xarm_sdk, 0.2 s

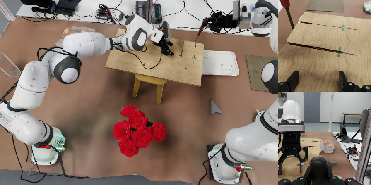R 674 -332 400, 13 95 -27, 99 -12 7, 31. L 576 -168 257, 7 -73 -68, -100 -9 0, 71. Camera -206 -18 1196, 44 3 -90, 9 -100 2
right.set_servo_cartesian([674.1, -332.3, 399.7, 165.1, -73.8, 97.5])
right.set_gripper_position(303)
left.set_servo_cartesian([576.1, -168.3, 256.7, -179.8, -47.4, -84.8])
left.set_gripper_position(683)

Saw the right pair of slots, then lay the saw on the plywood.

right.set_servo_cartesian([668.8, -329.4, 404.8, 164.0, -74.0, 98.3])
right.set_gripper_position(0)
left.set_servo_cartesian([577.2, -169.9, 242.8, -180.1, -47.1, -85.0])
left.set_gripper_position(677)
